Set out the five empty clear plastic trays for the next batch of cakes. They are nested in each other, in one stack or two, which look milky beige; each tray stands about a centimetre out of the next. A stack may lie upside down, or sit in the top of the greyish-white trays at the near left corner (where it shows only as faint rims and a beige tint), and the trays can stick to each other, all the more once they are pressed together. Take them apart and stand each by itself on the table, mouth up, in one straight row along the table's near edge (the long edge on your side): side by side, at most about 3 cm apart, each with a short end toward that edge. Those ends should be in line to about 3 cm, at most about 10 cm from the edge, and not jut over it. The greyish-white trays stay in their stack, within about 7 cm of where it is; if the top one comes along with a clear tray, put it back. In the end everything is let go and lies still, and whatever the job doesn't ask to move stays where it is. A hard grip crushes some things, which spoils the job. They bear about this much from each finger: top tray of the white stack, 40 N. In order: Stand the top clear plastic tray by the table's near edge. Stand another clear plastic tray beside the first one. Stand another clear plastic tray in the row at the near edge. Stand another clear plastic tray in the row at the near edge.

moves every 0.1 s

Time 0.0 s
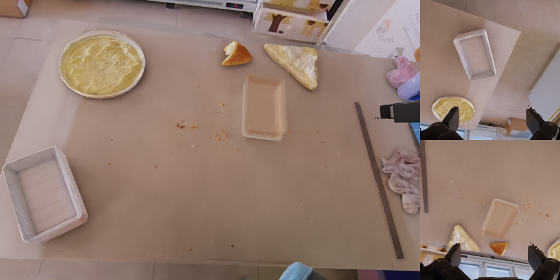C565 R591585307489588546403501476088 L412584261487587547404500473087

R499505507499504500460
R498509513497508500460
R494522530493519501460
R492530541490526501460
R489536552488532501466
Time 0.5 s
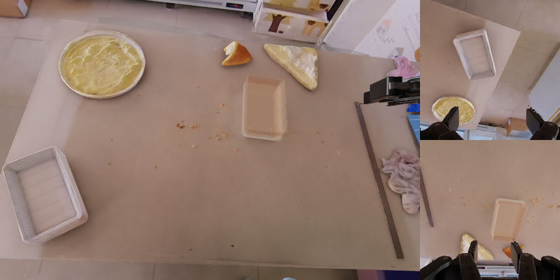C565 R589593319499592539400499501040 L412584261487587547404500473087

R490537553488533501477
R490538554488534502490
R490539555488535501500
R489538554488534501500
R488538554488534501500
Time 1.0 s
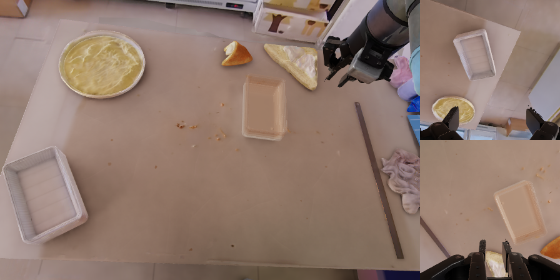C565 R584610343513598517415502552024 L412584261487587547404500473087

R489538554488534502500
R489539554487535501500
R489539554487534501500
R488539554487534501500
R488539554488534502500
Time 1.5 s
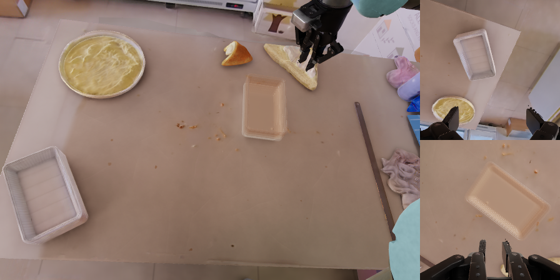C565 R579627367513599490453515587024 L412584261487587547404500473087

R488539554488534501500
R488539551488533501500
R489538549488532501500
R491539539490527501500
R492539532492523501500
